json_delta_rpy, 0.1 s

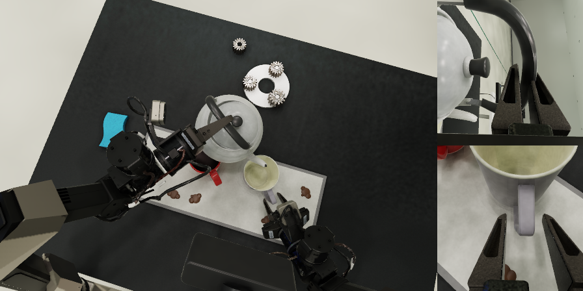R 329 -93 74, 63 52 -58, 63 -77 0, 38. L 439 76 289, 81 -58 -3, -5 -13 99, 11. Camera 285 39 810, 19 6 -98, 29 -96 0

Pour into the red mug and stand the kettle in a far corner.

{"right": {"position": {"x": -6.9, "y": -4.6, "z": 5.8}, "rotation": {"roll": -0.2, "pitch": 0.0, "yaw": 0.1}, "grip": 0.44}, "left": {"position": {"x": 2.5, "y": 13.0, "z": -1.1}, "rotation": {"roll": -1.9, "pitch": 1.0, "yaw": 0.1}, "grip": 0.00}}
